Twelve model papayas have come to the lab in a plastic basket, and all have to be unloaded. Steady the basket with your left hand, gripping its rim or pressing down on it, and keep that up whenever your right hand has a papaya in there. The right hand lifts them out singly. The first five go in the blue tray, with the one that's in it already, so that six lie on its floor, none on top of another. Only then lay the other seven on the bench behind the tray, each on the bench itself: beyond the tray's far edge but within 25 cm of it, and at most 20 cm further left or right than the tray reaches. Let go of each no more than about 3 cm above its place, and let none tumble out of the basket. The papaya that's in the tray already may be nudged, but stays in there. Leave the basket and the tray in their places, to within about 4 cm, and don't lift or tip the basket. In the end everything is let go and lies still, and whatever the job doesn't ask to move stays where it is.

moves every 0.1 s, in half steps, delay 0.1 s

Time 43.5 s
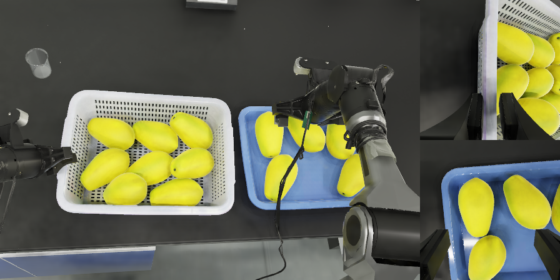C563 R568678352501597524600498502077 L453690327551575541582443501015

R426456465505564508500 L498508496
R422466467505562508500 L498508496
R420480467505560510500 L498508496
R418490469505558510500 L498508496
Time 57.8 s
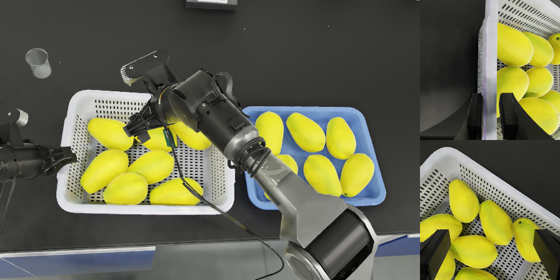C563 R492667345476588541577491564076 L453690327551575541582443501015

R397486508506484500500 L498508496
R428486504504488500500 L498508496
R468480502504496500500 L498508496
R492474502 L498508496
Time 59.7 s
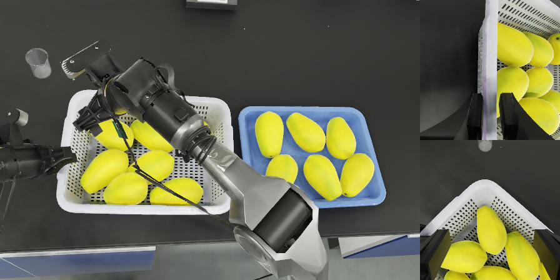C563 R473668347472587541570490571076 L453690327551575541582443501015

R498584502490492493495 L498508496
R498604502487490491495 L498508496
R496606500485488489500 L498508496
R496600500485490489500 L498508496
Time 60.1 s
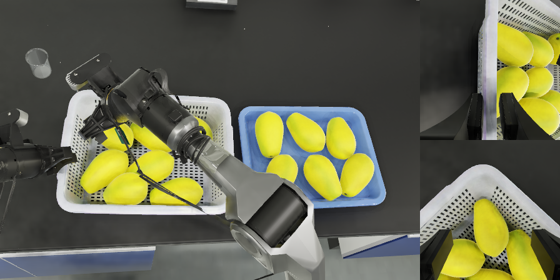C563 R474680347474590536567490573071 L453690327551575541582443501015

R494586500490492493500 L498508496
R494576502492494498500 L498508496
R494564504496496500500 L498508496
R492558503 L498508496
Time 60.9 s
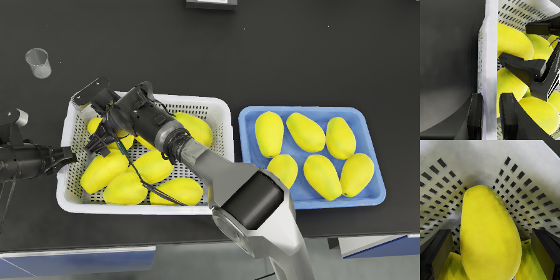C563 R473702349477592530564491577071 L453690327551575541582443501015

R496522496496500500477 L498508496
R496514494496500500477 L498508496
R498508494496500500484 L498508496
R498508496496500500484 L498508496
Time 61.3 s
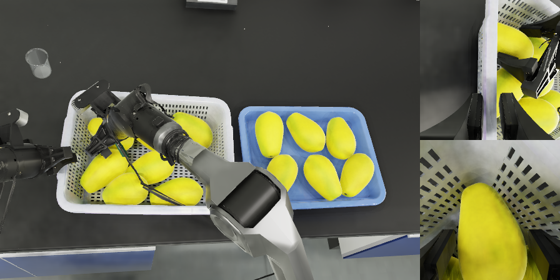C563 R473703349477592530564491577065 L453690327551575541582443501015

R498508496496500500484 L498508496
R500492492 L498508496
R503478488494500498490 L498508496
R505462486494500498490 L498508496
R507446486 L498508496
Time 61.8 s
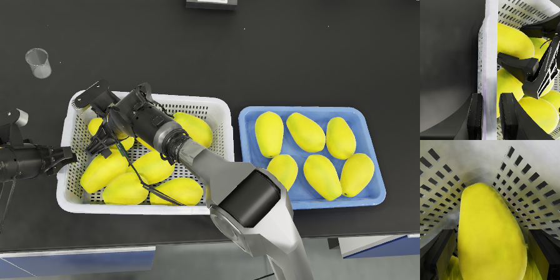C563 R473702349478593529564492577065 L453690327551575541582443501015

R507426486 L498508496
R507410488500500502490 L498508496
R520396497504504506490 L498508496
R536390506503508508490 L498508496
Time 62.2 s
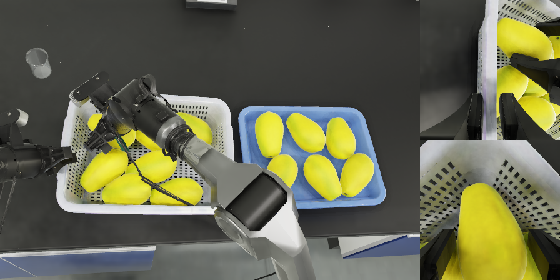C563 R474691348477593529564492576065 L453690327551575541582443501015

R559392524505516508490 L498508496
R574396539505520508490 L498508496
R570420538505520508490 L498508496
R558440534504516506490 L498508496
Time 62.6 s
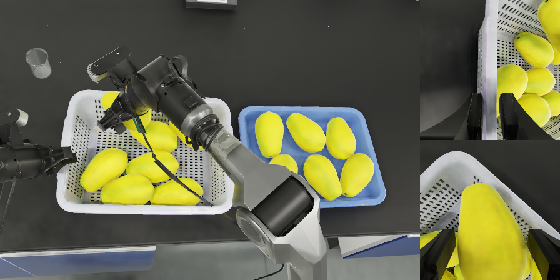C563 R485676354476591534572492569065 L453690327551575541582443501015

R533464516502510504490 L498508496
R512478503 L498508496
R500484496 L498508496
R498484494 L498508496
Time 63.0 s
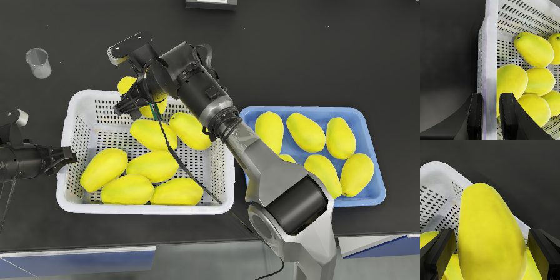C563 R489674357477591536575493566065 L453690327551575541582443501015

R496484494 L498508496
R496486494 L498508496
R496488496 L498508496
R496492496 L498508496
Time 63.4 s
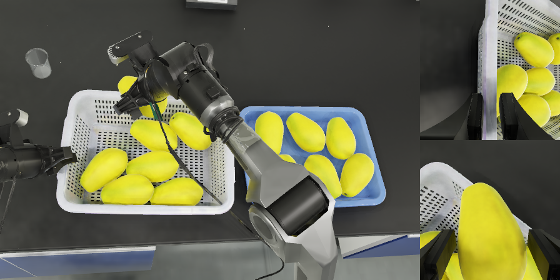C563 R489672356477590536575493566065 L453690327551575541582443501015

R496496498 L498508496
L498508496
L498508496
L498508496
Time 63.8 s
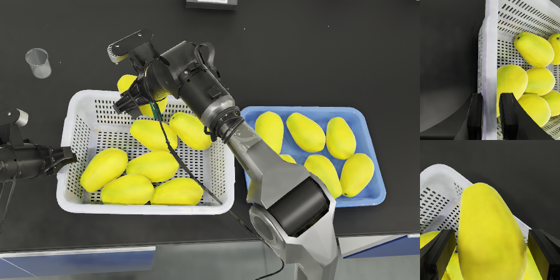C563 R489672356477590536575493566065 L453690327551575541582443501015

L498508496
L498508496
R515502519502506500490 L498508496
R528502540504512502490 L498508496
R559506576508526506490 L498508496
R586514606513538511490 L498508496
R603520623517544513490 L498508496
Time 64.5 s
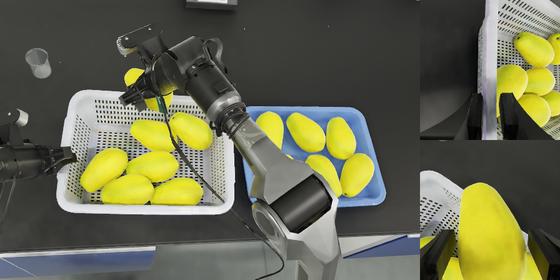C563 R493671362477589539580494560065 L453690327551575541582443501015

R610528627517546511490 L498508496
R612536625517546509490 L498508496
R612538625519544509490 L498508496
R609540623521542511490 L498508496
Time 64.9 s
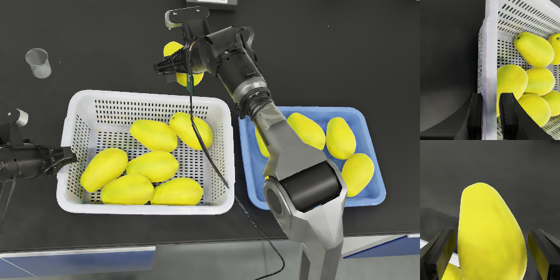C563 R513677383485584552594496533065 L453690327551575541582443501015

R607538621523540511490 L498508496
R597538612523536509490 L498508496
R590536604524530507490 L498508496
R577534591522524505490 L498508496
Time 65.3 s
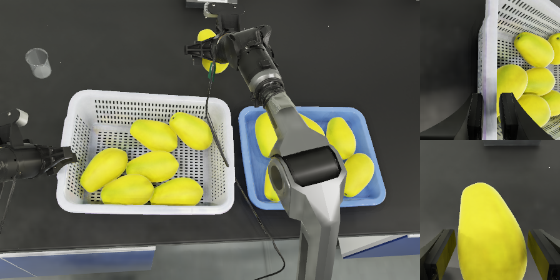C563 R529687400493580560599500511065 L453690327551575541582443501015

R567530580520520505490 L498508496
R554524571518516503490 L498508496
R544520565516512501490 L498508496
R531516554514506501490 L498508496
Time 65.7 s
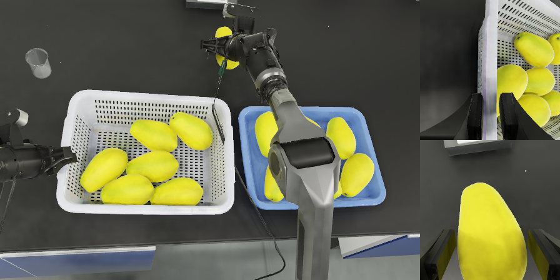C563 R538697410499577563600502500065 L453690327551575541582443501015

R521514547512504499490 L498508496
R514508539512502499490 L498508496
R510502535512500499490 L498508496
R508496529512500499490 L498508496
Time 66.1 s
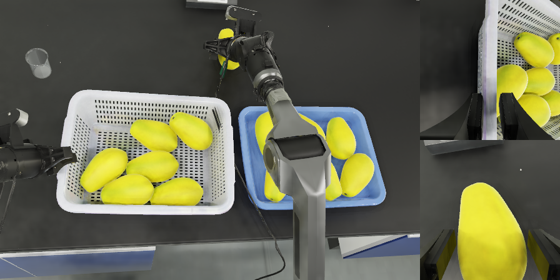C563 R539704414500577563600502498065 L453690327551575541582443501015

R508490527512500499490 L498508496
R509482523512500499520 L498508496
R509482519510498499520 L498508496
R511480515510498499514 L498508496
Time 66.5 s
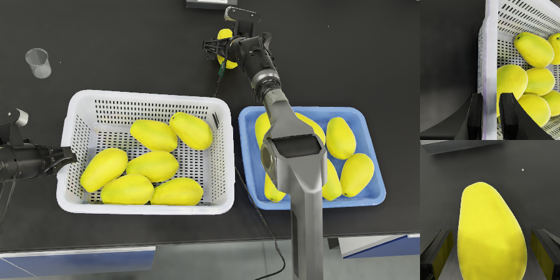C563 R539706415500577564600502498077 L453690327551575541582443501015

R509476515510500499500 L498508496
R509472515512498499500 L498508496
R507472514512498499500 L498508496
R507476512510498499500 L498508496
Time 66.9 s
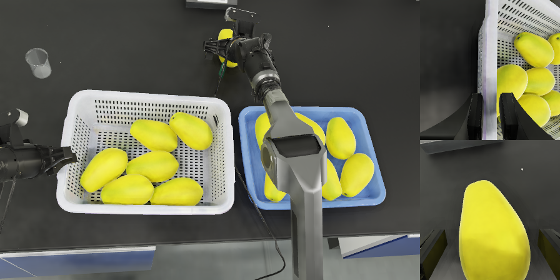C563 R540706416500576565600502498084 L453690327551575541582443501015

R506468496504500498500 L498508496
R505460480500498496500 L498508496
R501444452495492490500 L498508496
R496434428491488483500 L498508496
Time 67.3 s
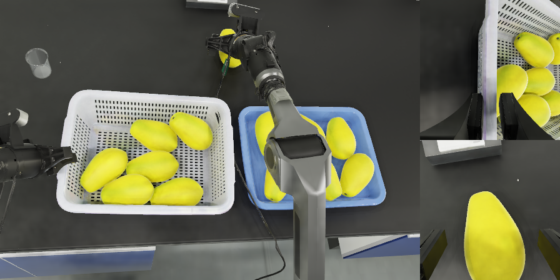C563 R541699415500574567600501499084 L453690327551575541582443501015

R480424399488476471500 L498508496
R463420380486466463500 L498508496
R448430367485456457500 L498508496
R444440362485454455500 L498508496
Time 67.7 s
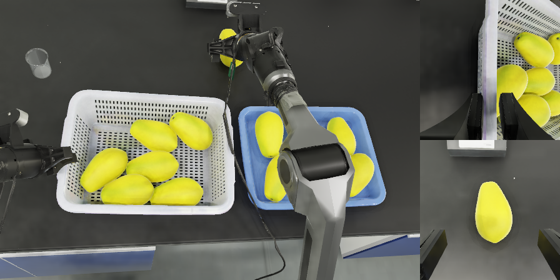C563 R539684400502576565598488512084 L453690327551575541582443501015

R447468356483452453492 L498508496
R447492352483450453492 L498508496
R451518351483448453492 L498508496
R453534353483448453500 L498508496
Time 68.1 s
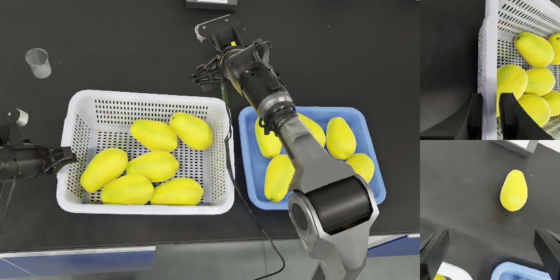C563 R528673377501578562586467540076 L453690327551575541582443501015

R453548359483450457500 L498508496
R452556363484452461500 L498508496
R463556389486464469500 L498508496
R473552414489474477500 L498508496
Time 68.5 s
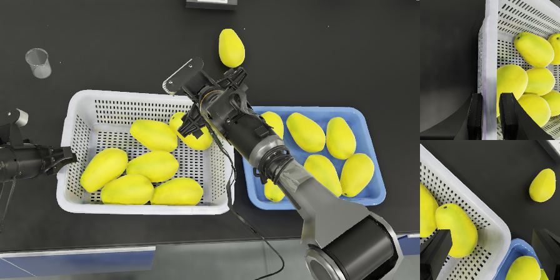C563 R519674354497580560563455563073 L453690327551575541582443501015

R489544453491486483500 L498508496
R499540478491494487500 L498508496
R504538492491500487500 L498508496
R506540494491500487500 L498508496
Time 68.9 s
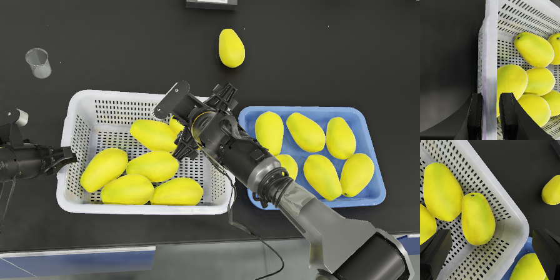C563 R516675346494580559556454569073 L453690327551575541582443501015

R506540494491500489500 L498508496
R508540495491500487500 L498508496
R508538495491500489500 L498508496
R506530496493502492500 L498508496
R506518496494502494500 L498508496
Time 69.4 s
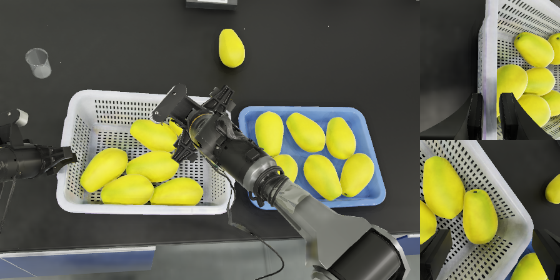C563 R516679346497582557554453570073 L453690327551575541582443501015

R506508496 L498508496
R504502498 L498508496
L498508496
L498508496
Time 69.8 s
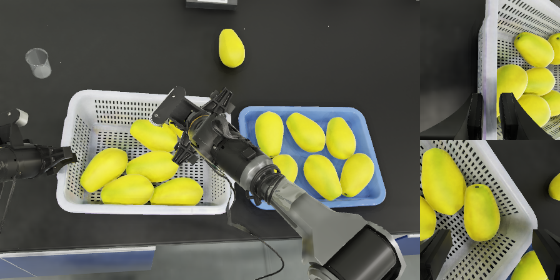C563 R517680346499583556553453571073 L453690327551575541582443501015

L498508496
L498508496
R494522504502494504500 L498508496
R490544507502486508500 L498508496
R493566512502482508500 L498508496
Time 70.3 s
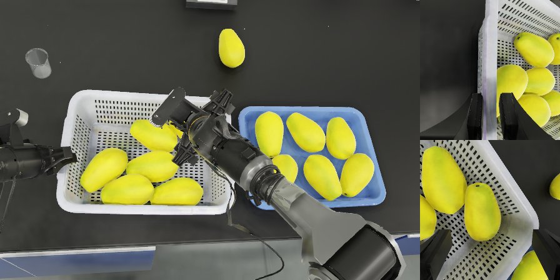C563 R517682345497583556552454572073 L453690327551575541582443501015

R499574514500482508500 L498508496
R503568516500488506500 L498508496
R507558518500492504500 L498508496
R505548520500498504500 L498508496
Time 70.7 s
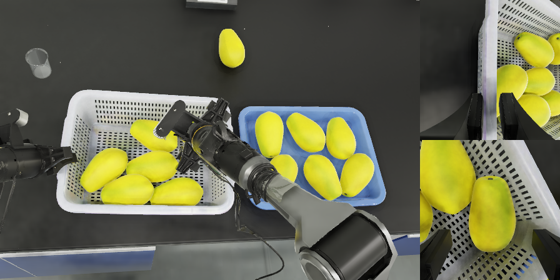C563 R518693347492584554548456576073 L453690327551575541582443501015

R503542522 L498508496
R501536520502502504500 L498508496
R501532518502504504500 L498508496
R503526514502504504500 L498508496
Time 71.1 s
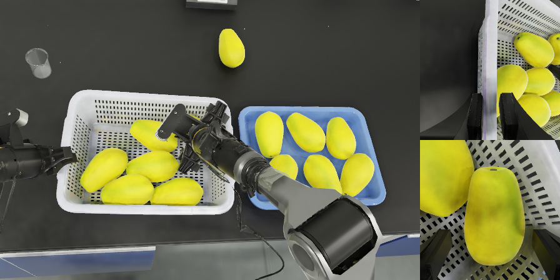C563 R519702350493584553547456577073 L453690327551575541582443501015

R503522512500504506500 L498508496
R502512508500504506476 L498508496
R500504506500502506476 L498508496
R498500504502502506483 L498508496
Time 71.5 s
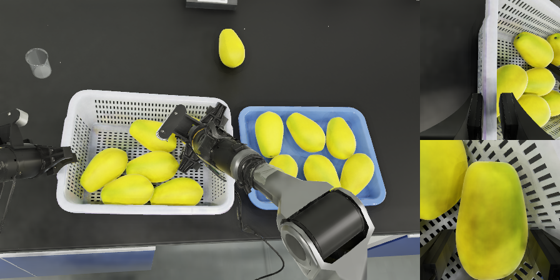C563 R519704351493584553547456576066 L453690327551575541582443501015

R498500504502502504483 L498508496
R498500504502502506483 L498508496
R500484496500502504490 L498508496
R501470488498502504490 L498508496
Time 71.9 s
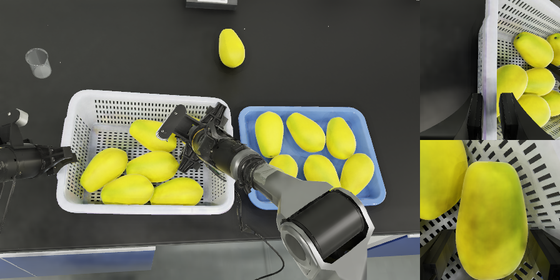C563 R519704351493584553548456576066 L453690327551575541582443501015

R501454484 L498508496
R501438480498502502490 L498508496
R501420480496506506490 L498508496
R497406480495510510490 L498508496
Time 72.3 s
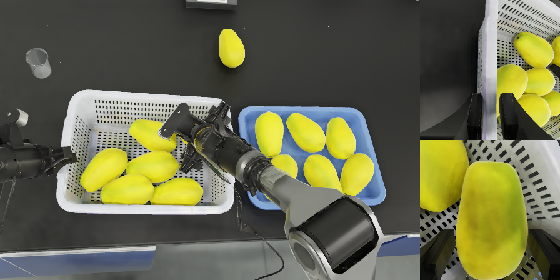C563 R520698349493586551550458576066 L453690327551575541582443501015

R504386494497516514490 L498508496
R515374509499522518490 L498508496
R525390524501522516490 L498508496
R528414532503518512490 L498508496
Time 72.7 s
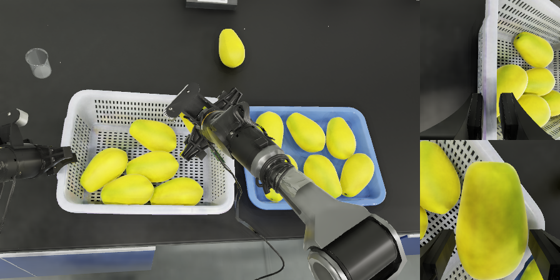C563 R521683349492586551560463571066 L453690327551575541582443501015

R519450521504510506490 L498508496
R507470510 L498508496
R498482502 L498508496
R496484502 L498508496
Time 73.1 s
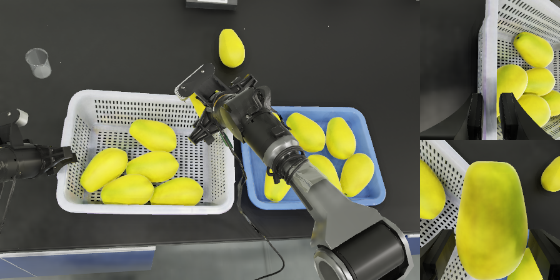C563 R524676353493585552565465567066 L453690327551575541582443501015

R496484502 L498508496
R496484502 L498508496
R496486502 L498508496
R498488500 L498508496
R498492500 L498508496
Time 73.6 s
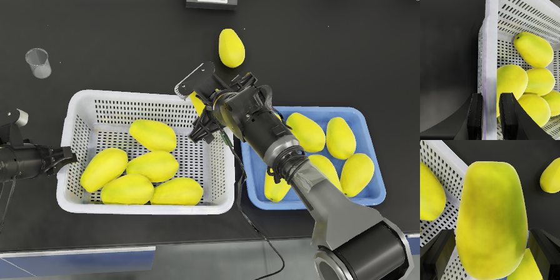C563 R524675353493585552565464567066 L453690327551575541582443501015

L498508496
L498508496
L498508496
L498508496
R519496509498506500490 L498508496
R539492520496514500490 L498508496
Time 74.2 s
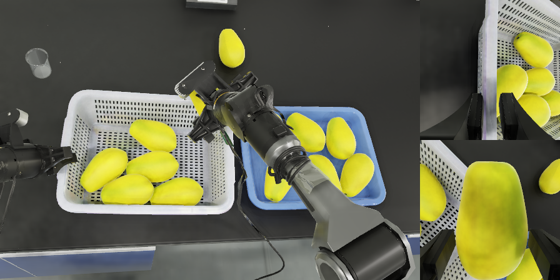C563 R524674353493585553566465566066 L453690327551575541582443501015

R575490543492528502490 L498508496
R600492560486538503490 L498508496
R620502572484544505490 L498508496
R628508576482546505490 L498508496
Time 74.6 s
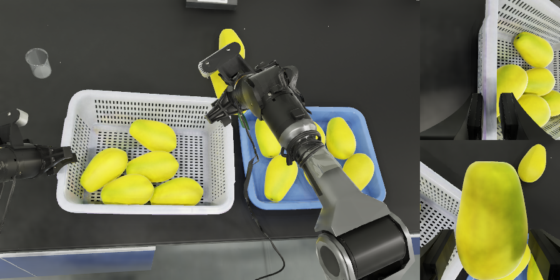C563 R539670363500587550578469554066 L453690327551575541582443501015

R630522576482546507490 L498508496
R628530576484546507490 L498508496
R622548574483544509490 L498508496
R616560569485542509490 L498508496
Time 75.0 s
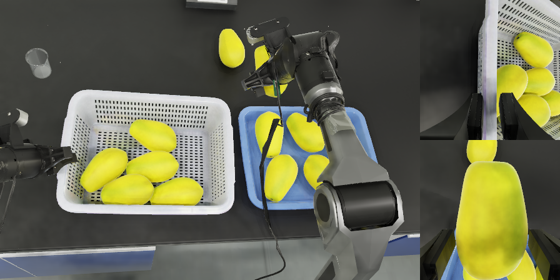C563 R560674377509591541591475534066 L453690327551575541582443501015

R603568558487536509490 L498508496
R589570550489532509490 L498508496
R574564541493526510490 L498508496
R564556536496522508490 L498508496
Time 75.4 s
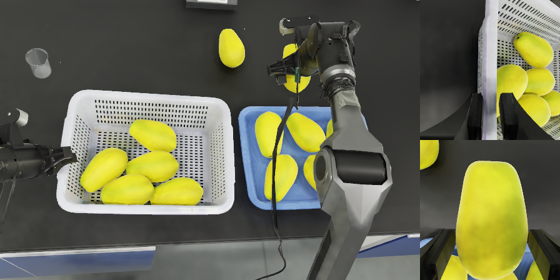C563 R577688388513594533596481518066 L453690327551575541582443501015

R550548529496518506490 L498508496
R541542523496514504490 L498508496
R525538514496510504490 L498508496
R515534511498506504490 L498508496
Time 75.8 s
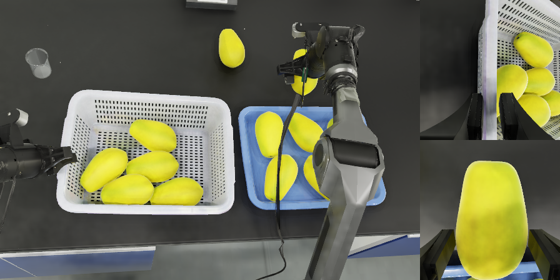C563 R584697392513594530598483511066 L453690327551575541582443501015

R508526506 L498508496
R502518504 L498508496
R500508506502502502490 L498508496
R500504504 L498508496
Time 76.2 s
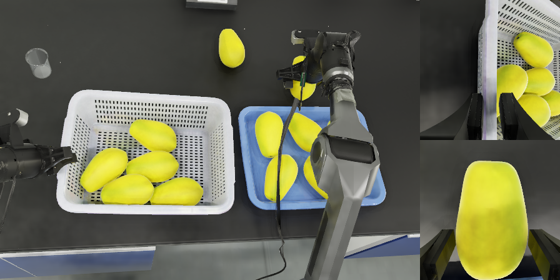C563 R586705393513595528598484510066 L453690327551575541582443501015

R500498500500502502519 L498508496
R500488500502504502519 L498508496
R500486500502504500513 L498508496
R498486498 L498508496
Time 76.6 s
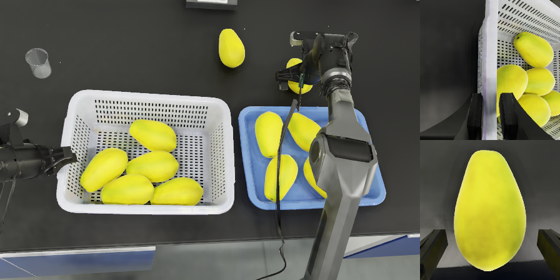C563 R586706394513595527598484510083 L453690327551575541582443501015

R498484498 L498508496
R498484498 L498508496
R496464494 L498508496
R495444488502500500500 L498508496
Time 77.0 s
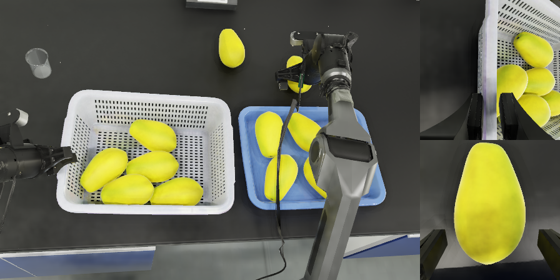C563 R586706394513595527598484509084 L453690327551575541582443501015

R468424474506496504500 L498508496
R440414460507494508500 L498508496
R403414444507490516500 L498508496
R374416438511486523500 L498508496
